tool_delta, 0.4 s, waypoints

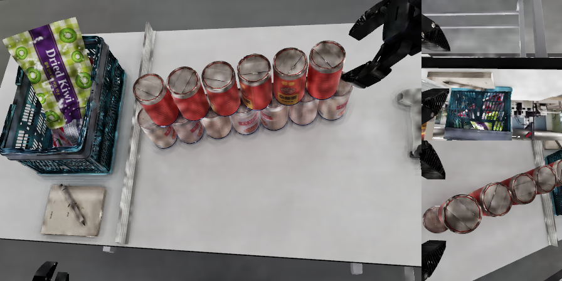R 151 618 402, -51 85 14, 28 0 96, 84. L -492 842 57, 7 31 95, 3 -95 31, 54. Camera 866, -15 91 38, 99 16 0

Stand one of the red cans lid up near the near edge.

R505507500501500497501 L502506494499499500501
